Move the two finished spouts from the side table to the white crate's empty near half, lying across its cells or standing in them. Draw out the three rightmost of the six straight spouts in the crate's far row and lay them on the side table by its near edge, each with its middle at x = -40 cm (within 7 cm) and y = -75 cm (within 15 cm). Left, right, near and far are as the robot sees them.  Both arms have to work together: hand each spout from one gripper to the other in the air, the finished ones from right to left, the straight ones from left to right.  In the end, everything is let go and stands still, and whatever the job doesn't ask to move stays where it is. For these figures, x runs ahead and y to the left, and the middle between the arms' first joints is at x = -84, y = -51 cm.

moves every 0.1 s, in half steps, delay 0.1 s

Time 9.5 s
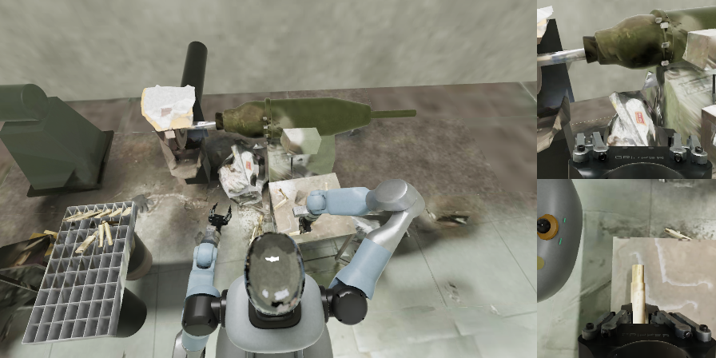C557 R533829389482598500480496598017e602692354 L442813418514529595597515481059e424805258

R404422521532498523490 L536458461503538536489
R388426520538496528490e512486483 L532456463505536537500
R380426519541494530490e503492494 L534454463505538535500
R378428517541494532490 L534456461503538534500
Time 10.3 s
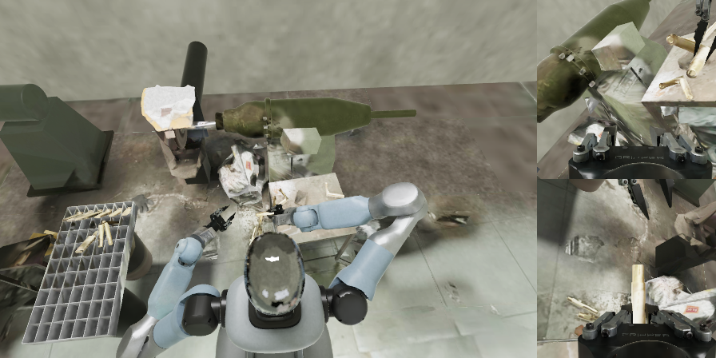C557 R492799401448571548491440579017e604693354 L455797402545541579555557439043e387782261

R423460503522496518490 L531452465505538535500
R460480502511498509490 L531454465505538535500
R482492496 L527454468505536535500
R496496500 L527462472504528526500
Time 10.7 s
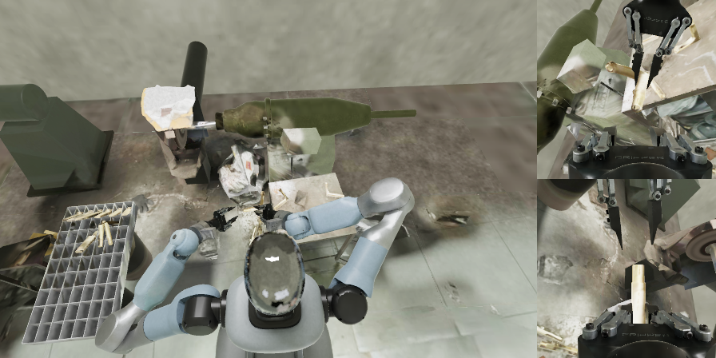C557 R480793402441558555496429570017e598695359 L461789395553552567522568430043e375768269

R496496500e486482501 L520470480504522520500
R496496500e486482501 L513484487503512512500
R496496502 L504492496502504504500
hold
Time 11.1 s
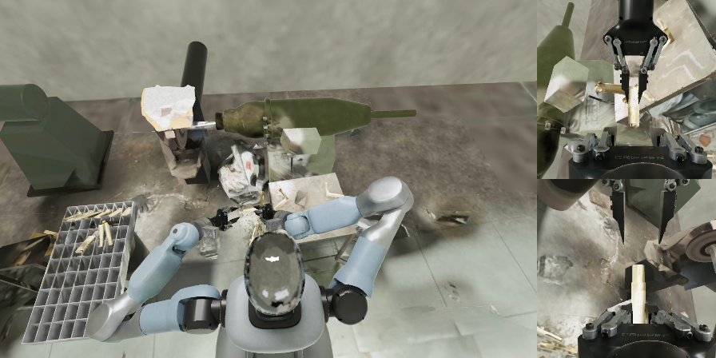C557 R480793402441558555496429570017e596694359 L464784392554557561505571430043e370760276

hold
hold
hold
hold
hold
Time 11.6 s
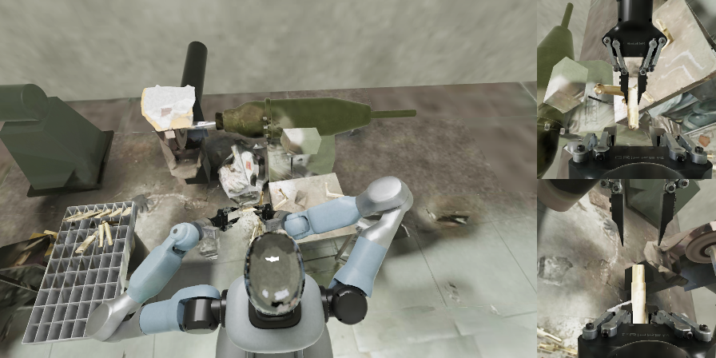C557 R479793402440558555496429570017e596694359 L465784392554558561504571429043e370760276

hold
L503506506
L509512513
L514518519
L518522526
L520524526500502500500
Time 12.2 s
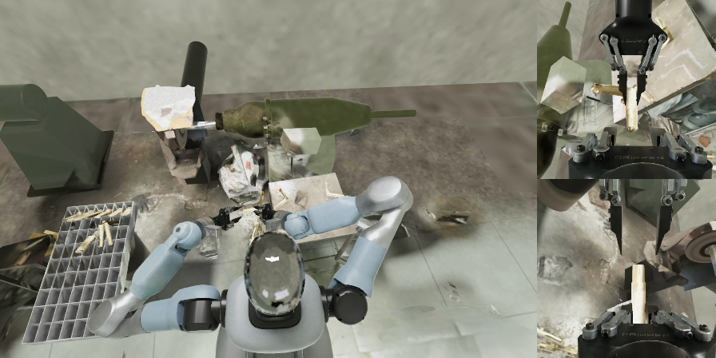C557 R479793402440558555496429570017e596693359 L466787394554558561504571429043e371763279

L520526526
L516520522
L513516515
L507508509502500500460
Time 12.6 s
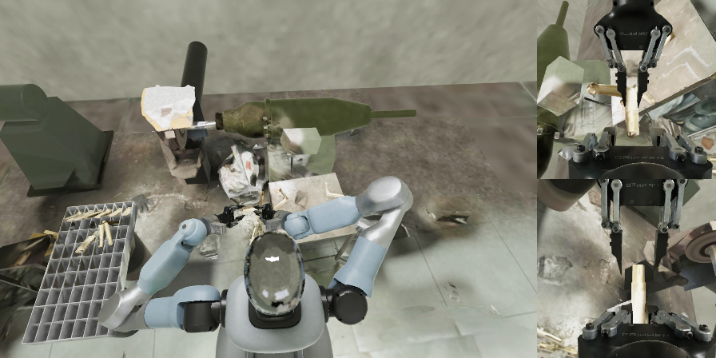C557 R479793402440558555496429570017e596693359 L470791399555558560503571429043e373768285

L504504504500500500460
L502500502500500500469
L502500502500500500484
L502500500500500500484
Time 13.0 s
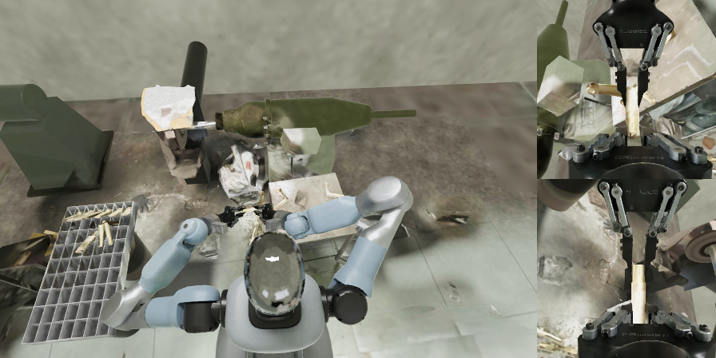C557 R479793402440558555496429570017e596693359 L470792399555558560502571430017e374769286

L502500500500500500484
R500498498500500500526
R500498498500500500526
R500500498500498500522
R500502498500500500507
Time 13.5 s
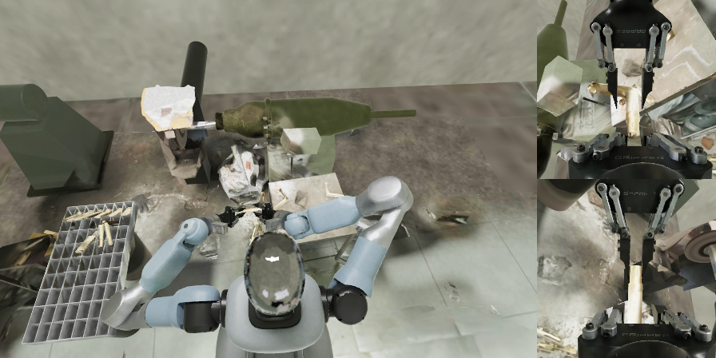C557 R479792402440558555496429570038e596693359 L471792399555558560502571429017e374769286

R521490490498500498500
R538480477e528460462
R553484495491492489500e533444447 L472500497502496498490
R563502512484486480500 L446500493502494496490
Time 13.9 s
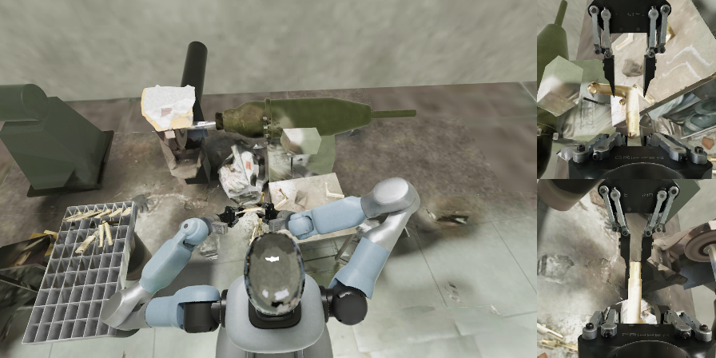C557 R484791399440561553493431572041e599689355 L470792399555558561503571430017e374768284

R573518563480484474500 L418508478501486494490
R573540585477482468500 L402510471501476490490
R577548607477482464500 L400518455501466484490
R575550607475480464500 L403520443502458480490
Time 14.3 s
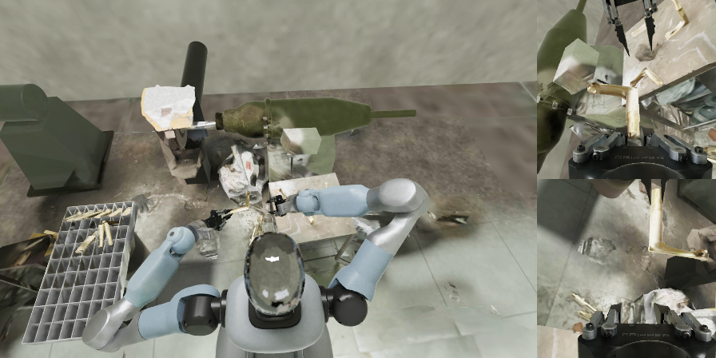C557 R496797407448580531469449580041e597681351 L453791396550552569517572433017e372760266

R574552609473480465500 L405520439500454478490
R574554609473480465500 L407512443502456476490
R574554609475480464500 L409510445504456476490
R573552605477482466500 L405512445504454478490
